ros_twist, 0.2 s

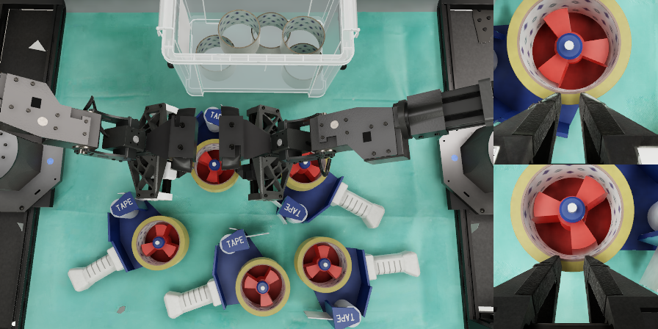R -13 23 74, -2 58 -81, 100 2 0, 13. L -14 111 80, -2 -50 -87, -100 4 0, 13. Camera -133 3 687, 19 1 -98, 1 -100 -1

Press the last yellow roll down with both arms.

right_twist: {linear: {x: 0.003, y: -0.009, z: -0.054}, angular: {x: 0.00, y: 0.00, z: 0.00}}
right_gripper: {position: 0.012}
left_twist: {linear: {x: 0.000, y: 0.011, z: -0.056}, angular: {x: 0.00, y: 0.00, z: 0.00}}
left_gripper: {position: 0.012}
